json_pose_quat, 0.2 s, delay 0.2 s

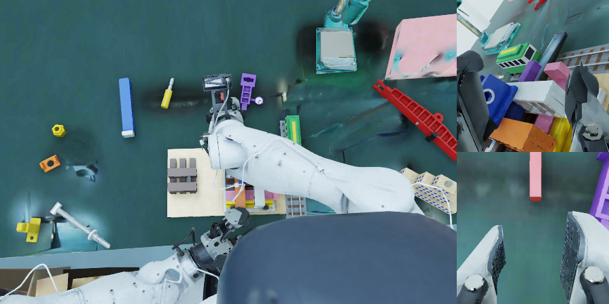R 563 34 55, 71 4 -71, 6 -100 0, 37. L 245 -3 135, 50 -86 6, -63 -41 -66, 49. Camera 170 52 1050, 26 -2 -97, -7 -100 0
{"right": {"position": [0.563, 0.034, 0.055], "rotation": [0.011, -0.924, -0.025, -0.382], "gripper": 0.037}, "left": {"position": [0.245, -0.003, 0.135], "rotation": [0.116, 0.434, -0.531, 0.718], "gripper": 0.049}}

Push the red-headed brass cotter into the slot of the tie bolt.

{"right": {"position": [0.580, 0.035, 0.036], "rotation": [0.009, -0.924, -0.025, -0.382], "gripper": 0.036}}
